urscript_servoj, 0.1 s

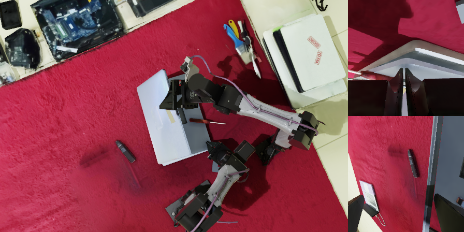R joints 32 92 82 -27 -14 66, 351 82 244, 53 61 -59, -20 -58 -79, 87. L joints -77 83 39 -42 -25 88, 152 27 38, 43 2 -90, -26 96 -10, 2. Camera 188 153 1461, 10 -5 -99, -56 -83 -1
servoj([0.5518, 1.6070, 1.4322, -0.4722, -0.2429, 1.1528]) # right
rq_move(0) # right
servoj([-1.3384, 1.4446, 0.6834, -0.7244, -0.4334, 1.5431]) # left
rq_move(248) # left

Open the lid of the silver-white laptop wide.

servoj([0.6466, 1.7864, 1.6983, -0.5741, -0.1554, 1.1973]) # right
rq_move(2) # right
servoj([-1.3274, 1.4535, 0.6682, -0.7235, -0.3688, 1.5400]) # left
rq_move(251) # left
